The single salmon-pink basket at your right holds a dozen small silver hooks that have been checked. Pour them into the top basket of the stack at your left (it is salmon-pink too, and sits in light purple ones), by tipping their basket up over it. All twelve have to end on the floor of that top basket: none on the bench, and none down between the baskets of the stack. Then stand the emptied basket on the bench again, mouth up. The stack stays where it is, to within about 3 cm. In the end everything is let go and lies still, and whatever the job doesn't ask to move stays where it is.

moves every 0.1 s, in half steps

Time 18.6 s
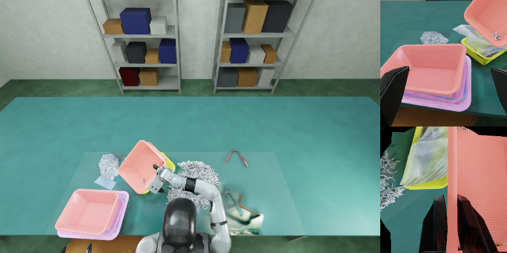C548 R460700348463582543422447534009e522670313 L398687269489526596599507509082e448687224

R472504497498494514493
R464504496498492516493
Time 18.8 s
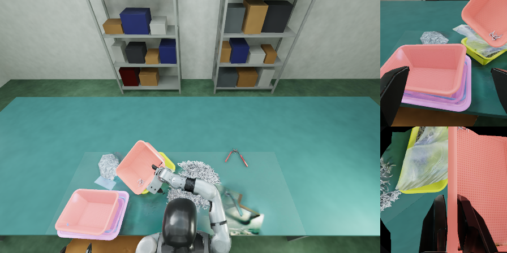C548 R457701347459581542424445533009e521671313 L398687269489526596599507509082e448687224

R474502497499494512493
R474502497499494512493
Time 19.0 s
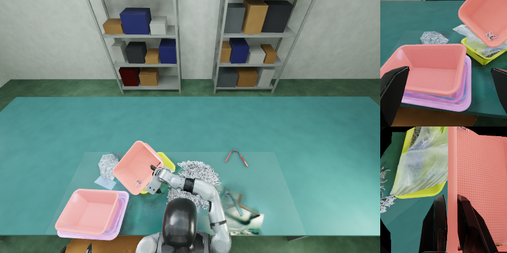C548 R455701347456580541425442532009e520672314 L398687269489526596599507509082e448687224

R470502496498494514493
R464504494498492516493
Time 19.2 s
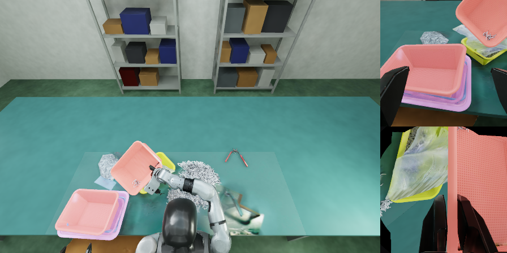C548 R453701347453578540426440530009e519673314 L398687269489526596599507509082e448687224

R474502497499494512493
R474500497498494514493
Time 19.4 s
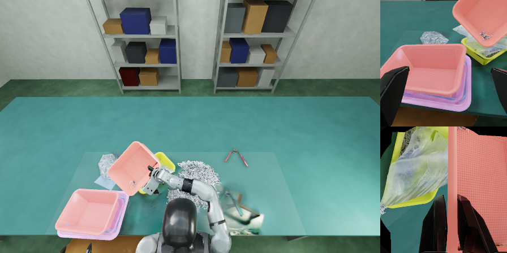C548 R451702346450577540427438529009e519673314 L398687269489526596599507509082e448687224

R470502495498492516493
R463502492500492518493
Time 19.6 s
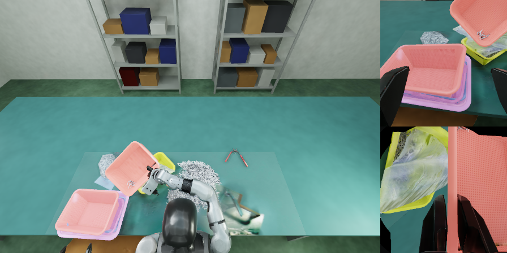C548 R448702346446575538430434528009e518675314 L398687269489526596599507509082e448687224

R472500495501494512493
R472500495500494514493
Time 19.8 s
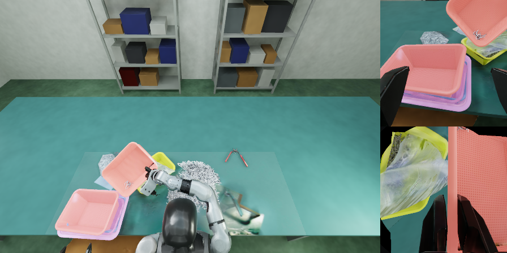C548 R446702346443573538432432526009e517676314 L398687269489526596599507509082e448687224

R472500495498494516493
R465502492498492518493
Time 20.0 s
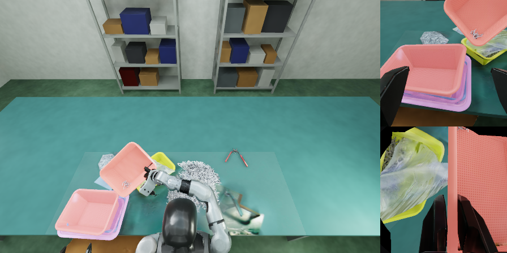C548 R443702345439570537434429525009e516677314 L398687269489526596599507509082e448687224

R473500493498494514493
R473500493500494514493
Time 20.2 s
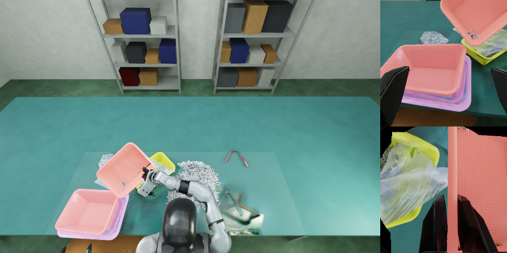C548 R441702345436568536436427524009e515678313 L398687269489526596599507509082e448687224

R471500493500494516493
R465502490500492518493
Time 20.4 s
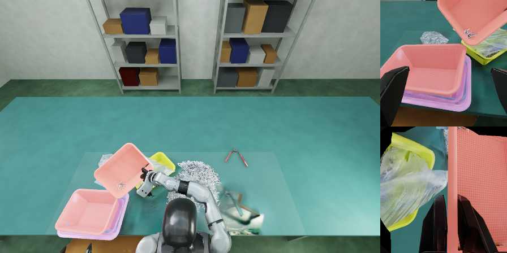C548 R439703344434566536438425523009e514678313 L398687269489526596599507509082e448687224

R475502493500494514493
R475502493500496514493
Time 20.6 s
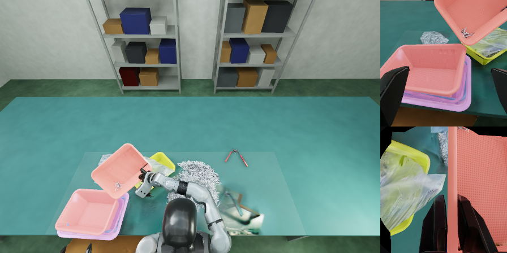C548 R436703344430562535441422521009e513680313 L398687269489526596599507509082e448687224

R471502491502496516493
R465504488502494518493
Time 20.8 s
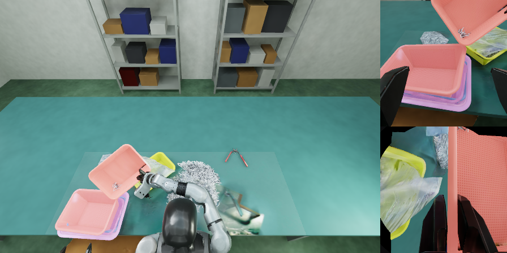C548 R434703343427559534444419520009e512681313 L398687269489526596599507509082e448687224

R478500495500496516493
R478502495502496514493
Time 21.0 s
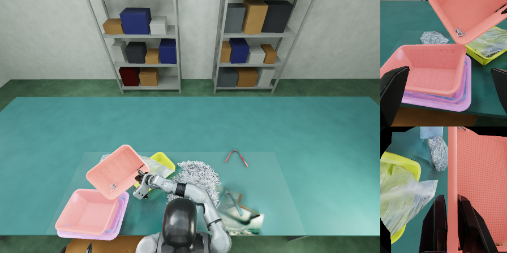C548 R432704343425556534447417519009e512682313 L398687269489526596599507509082e448687224

R473504491504496517493
R465506490506494519493
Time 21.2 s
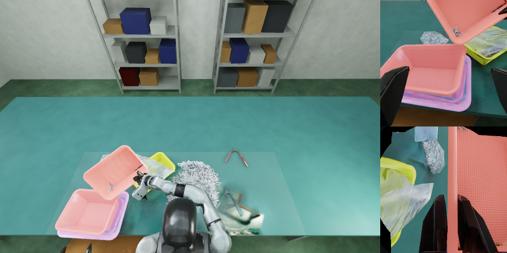C548 R429704342421551534451414517009e510684312 L398687269489526596599507509082e448687224

R477506493503496512493
R477506493505496513493
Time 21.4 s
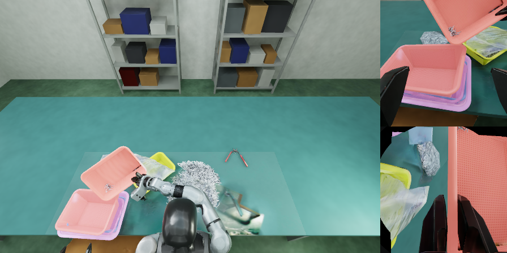C548 R427704342419548534454412515009e509685312 L398687269489526596599507509082e448687224

R475510493509496513493
R469514488510494515493
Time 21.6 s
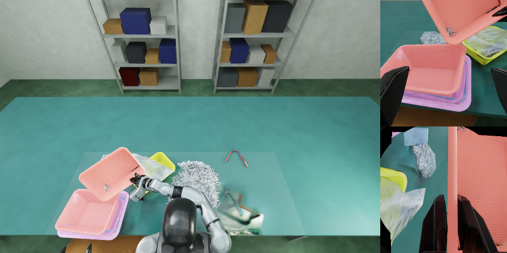C548 R425705341417544535457410512009e508686311 L398687269489526596599507509082e448687224

R471514489514494514493
R471512489518496514493
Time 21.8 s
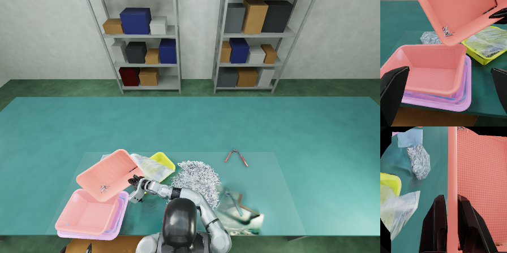C548 R423706340416540535460409508009e507688310 L398687269489526596599507509082e448687224

R479510489515496512493
R481510490517496510493
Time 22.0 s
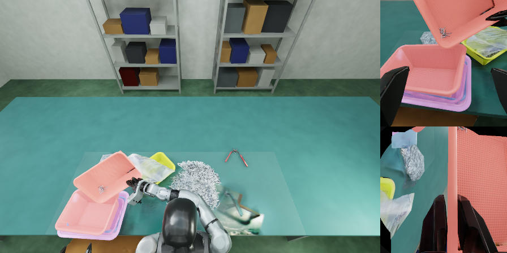C548 R420707339414535536463407503009e505689309 L398687269489526596599507509082e448687224

R483508492521496509493
R480508486525494507493
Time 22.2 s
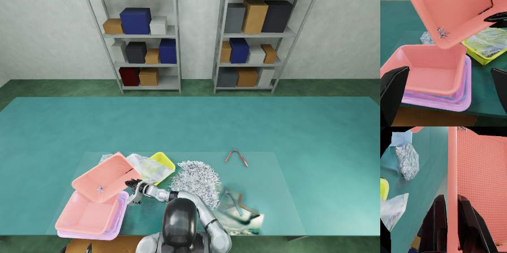C548 R419707338412530537466406494009e504690308 L398687269489526596599507509082e448687224

R485506490525496507493
R487504488526496505493
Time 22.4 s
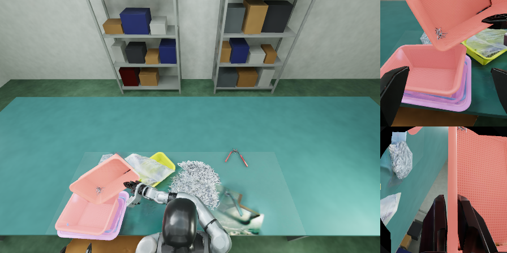C548 R417708337411525539467407486009e503691307 L398687269489526596599507509082e448687224

R489504487528496503493
R492502485528496501493
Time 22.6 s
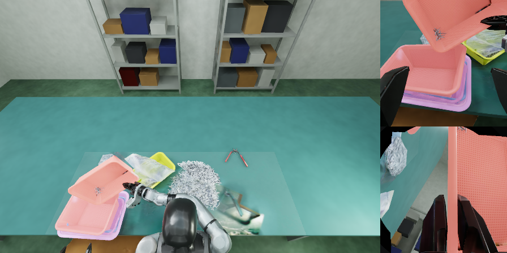C548 R416708336411522540468408478009e502692307 L398687269489526596599507509082e448687224

R492500485528496501493
R494500483528494501493
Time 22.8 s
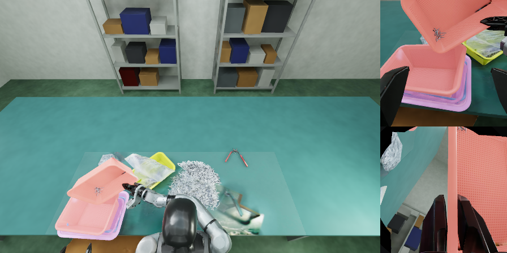C548 R416707336411518541468410470009e502692306 L398687269489526596599507509082e448687224

R492498481528494501493
R494498481528494501493
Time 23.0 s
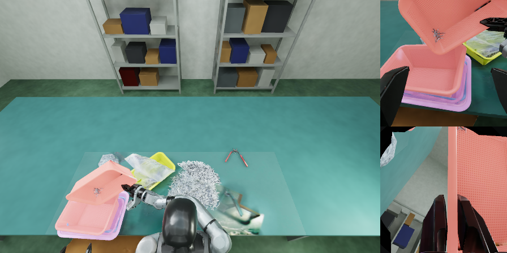C548 R415707334410514541469413462009e501693306 L398687269489526596599507509082e448687224

R494498481528496501493
R496494481528496501493
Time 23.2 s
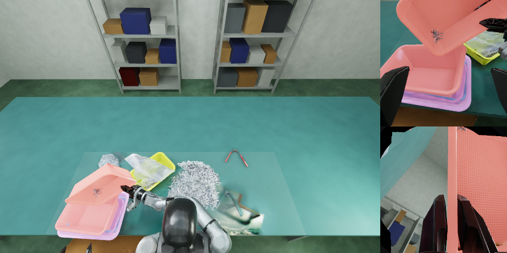C548 R415707333410511541469417454009e501693305 L398687269489526596599507509082e448687224

R496494481528496499493
R496492481528494499493
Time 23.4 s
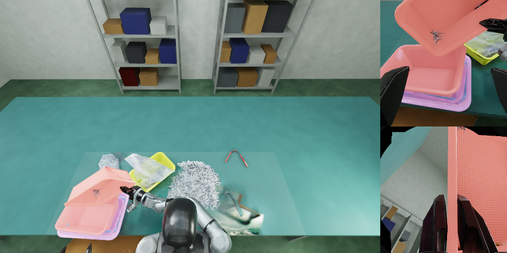C548 R415706332409508541469421447009e501693305 L398687269489526596599507509082e448687224

R496492481528494499493
R498494480528494501493
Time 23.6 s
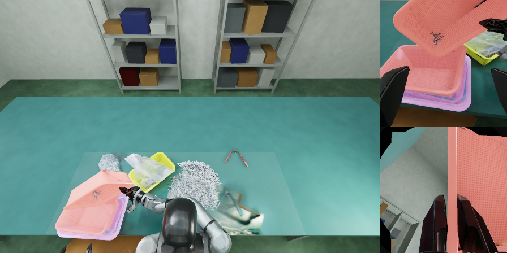C548 R414705331409505540470426440009e500693305 L398687269489526596599507509082e448687224

R499494478528494501493
R499492476528494501493
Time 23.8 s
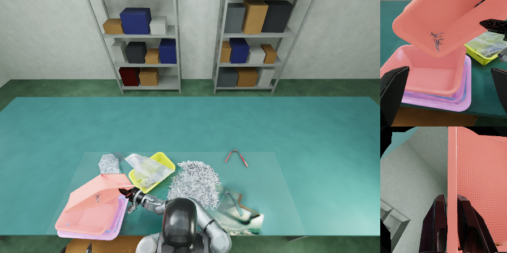C548 R414705329408501539471431433009e500693305 L398687269489526596599507509082e448687224

R499492476528494501493
R499492476530494502493
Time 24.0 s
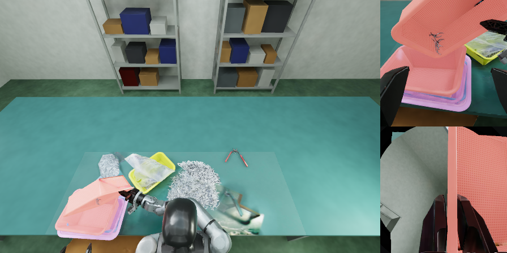C548 R414704327407498538472437427009e500693305 L398687269489526596599507509082e448687224

R501494476530496502493
R501492474528494501493
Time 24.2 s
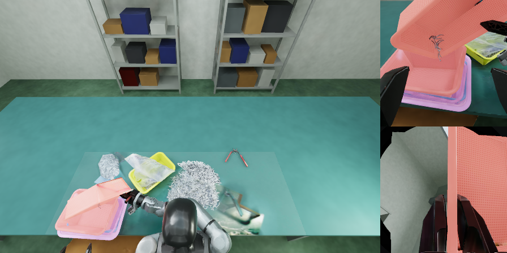C548 R414703325407494536474444421009e500693304 L398687269489526596599507509082e448687224

R501492474528494501493
R502498484518496500493
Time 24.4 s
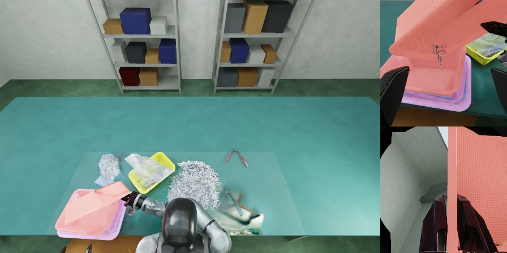C548 R414702323406491533476451417009e500693304 L398687269489526596599507509082e448687224

R503498488516498502493
R504498486516498502493
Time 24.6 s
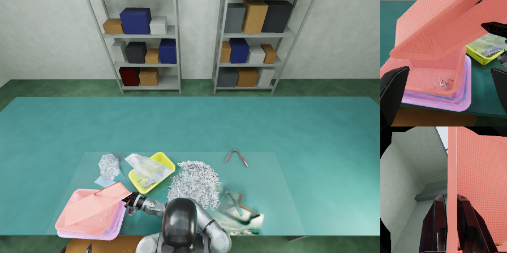C548 R414702322406489532476455414009e499692304 L398687269489526596599507509082e448687224

R504496484516498502493
R504498484516498502493
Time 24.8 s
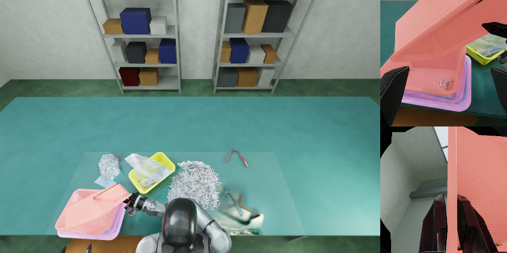C548 R414701321406487530477458412009e499692304 L398687269489526596599507509082e448687224

R504500484514498502493
R503502490510498501493
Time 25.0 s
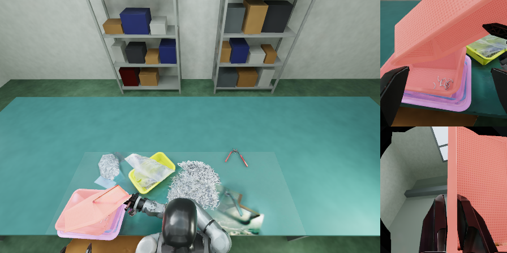C548 R414701319405485529478463410009e499692304 L398687269489526596599507509082e448687224

R503502494
hold
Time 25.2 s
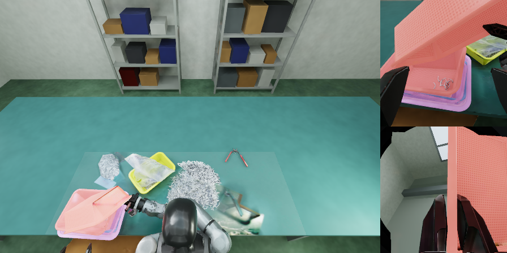C548 R414701319405485528479464409009e499692304 L398687269489526596599507509082e448687224

R502496502494498501493
R504492504488496501493
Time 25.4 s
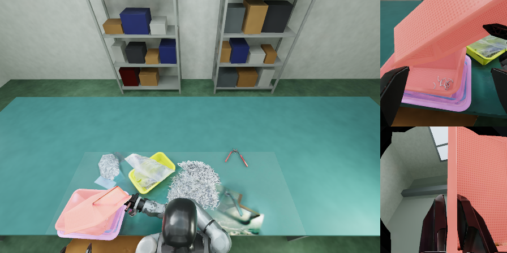C548 R414701318405485527480464409009e499692304 L398687269489526596599507509082e448687224

R505482509477490503493
R507478511469488504493
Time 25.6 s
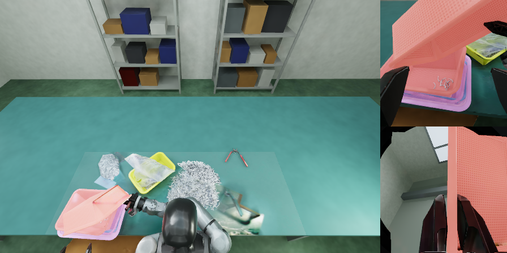C548 R415699319404486524484459410009e501691305 L398687269489526596599507509082e448687224

R505478511469488504493
R503482506473488503493
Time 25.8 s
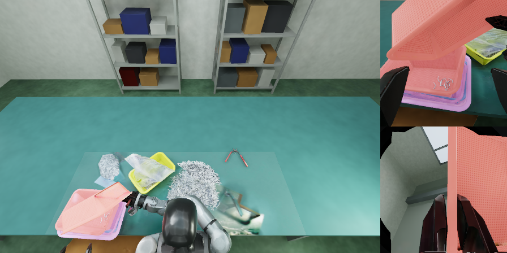C548 R415697319403487522487452413009e502690307 L398687269489526596599507509082e448687224

R502490502482492502493
R504494504490498501493
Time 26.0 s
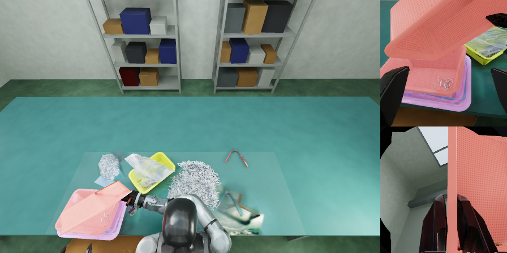C548 R415696319403487520489449415009e503689307 L398687269489526596599507509082e448687224

hold
R504498504
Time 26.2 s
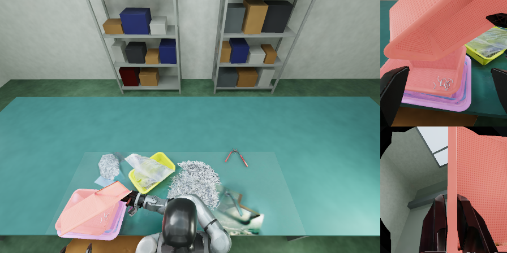C548 R415696319403488519490449415009e503689307 L398687269489526596599507509082e448687224

R503500506
R503500506
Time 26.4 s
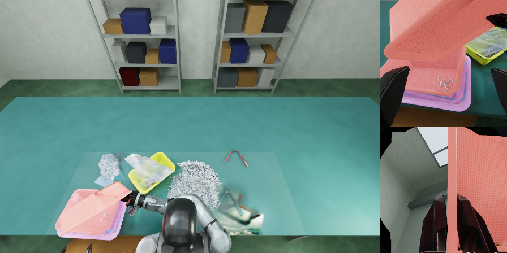C548 R415696319403488519490448415009e503689308 L398687269489526596599507509082e448687224

R503500506
R502500504
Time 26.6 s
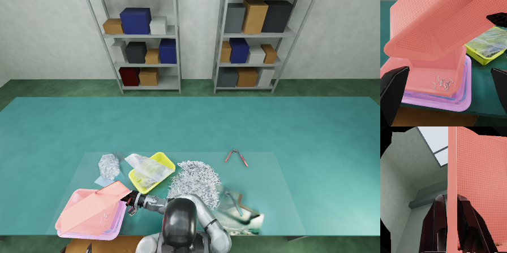C548 R415696319403488520489448415009e503689308 L398687269489526596599507509082e448687224

hold
hold
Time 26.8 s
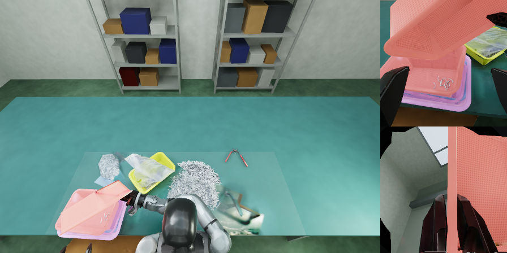C548 R415696319403488520489447416009e503689308 L398687269489526596599507509082e448687224

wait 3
R502500504498500500493e502502500
R507502513494502501493e505502505
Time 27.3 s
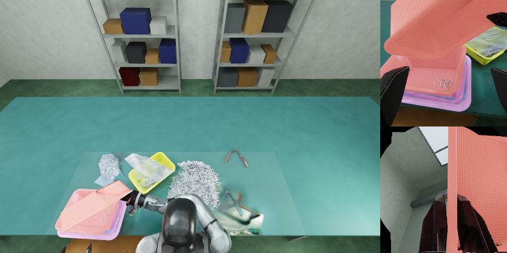C548 R416696320403487521489446416009e503689308 L398687269489526596599507509082e448687224

R513502528486506502493e511502507
R521506541477508503493e517502512
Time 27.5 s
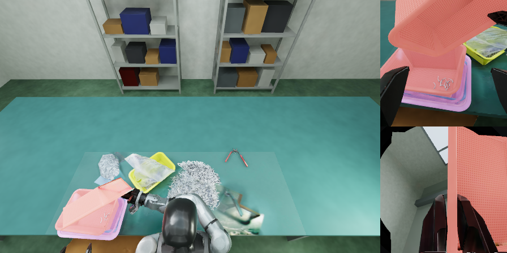C548 R417696323404488524487442419009e505689309 L398687269489526596599507509082e448687224

R532506554471510507493e524504517
R541510563463512508493e532506520
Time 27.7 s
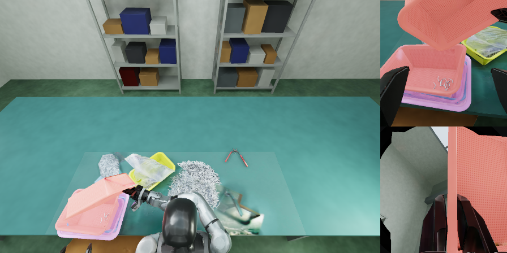C548 R419696328405488528485437424009e506689310 L398687269489526596599507509082e448687224

R550514572457516509493e538508523
R559518577452518513493e544508523
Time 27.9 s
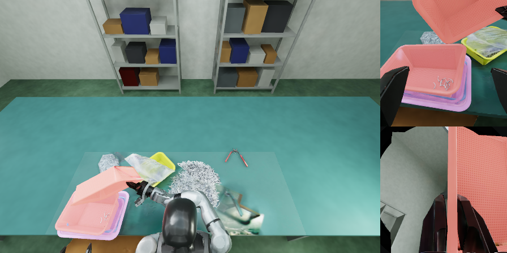C548 R426698337408491538482425437009e511691312 L398687269489526596599507509082e448687224

R569522581448518516493e550510522
R579526580443520520493e558512521
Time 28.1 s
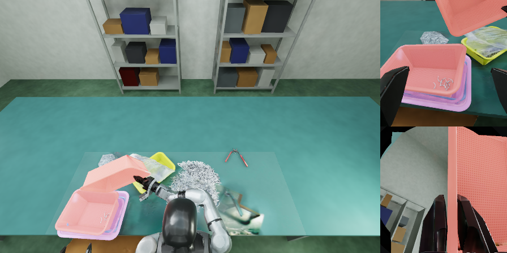C548 R433701346412493547481415452009e516692314 L398687269489526596599507509082e448687224

R587530579439520523493e564514518
R596532574438522529493e569516514
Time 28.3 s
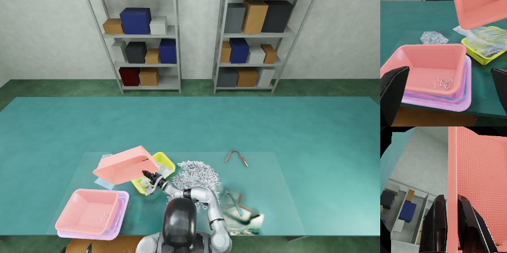C548 R442704355417497556483406470009e522693316 L398687269489526596599507509082e448687224

R603536566438524533493e572516508
R612538559437526537493e576516503
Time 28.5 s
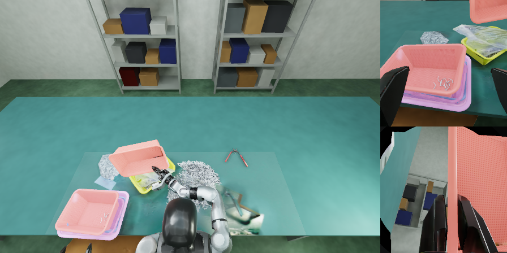C548 R453709362424502564490401491009e529695317 L398687269489526596599507509082e448687224

R619538552437528539493e581516497
R624538541441530543493e584516490
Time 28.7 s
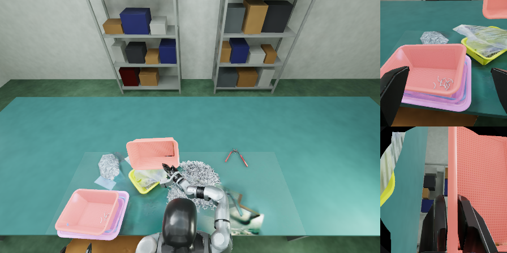C548 R466714369432507573501401511009e537697316 L398687269489526596599507509082e448687224

R625536529442532546493e583514482
R627534517446534548493e581510475
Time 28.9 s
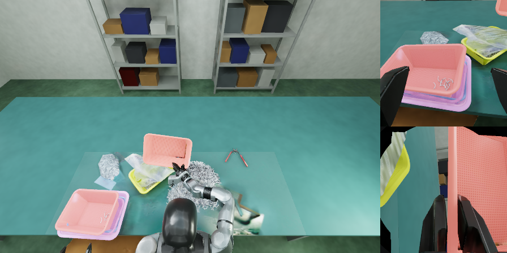C548 R476718372438512578511403524009e543698315 L398687269489526596599507509082e448687224

R628532507450536548493e580508467
R627530497454538547493e579504461
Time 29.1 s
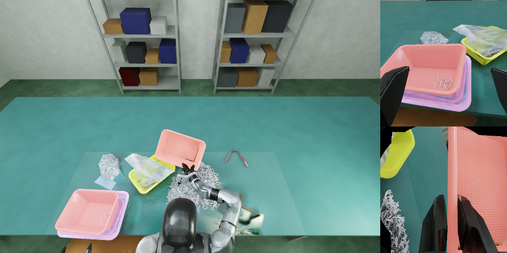C548 R494724374450520584531413539009e552700311 L398687269489526596599507509082e448687224

R626526487458540547493e576498455
R623520478462542546493e570492450
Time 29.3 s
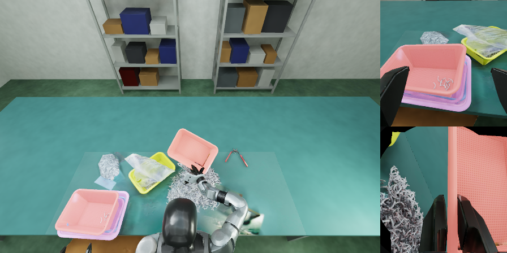C548 R508729373461527588547424544009e560700307 L398687269489526596599507509082e448687224

R618516470465542544493e565488445
R611514461467542540493e559482445
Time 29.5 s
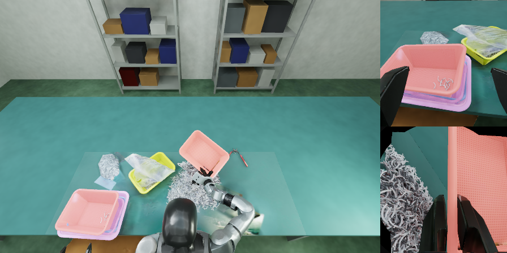C548 R521732370471534590561435544009e566699302 L398687269489526596599507509082e448687224

R604510454471542537493e551476442
R597506447474542535493e545472443
